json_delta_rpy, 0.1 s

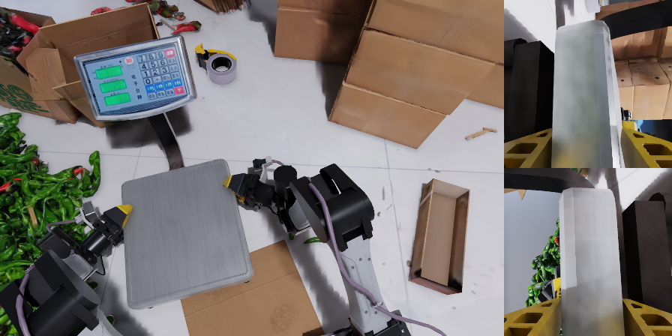R 453 3 88, 55 81 -20, -8 -19 -98, 39. L 463 286 80, 62 -77 -14, -2 -20 98, 41. Camera 97 23 896, 44 -11 -89, -28 -96 -2

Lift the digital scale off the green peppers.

{"right": {"rotation": {"roll": 0.1, "pitch": 0.2, "yaw": 0.0}, "grip": 0.00}, "left": {"position": {"x": -0.9, "y": -0.3, "z": 0.3}, "rotation": {"roll": 0.2, "pitch": 0.2, "yaw": 0.0}, "grip": 0.00}}
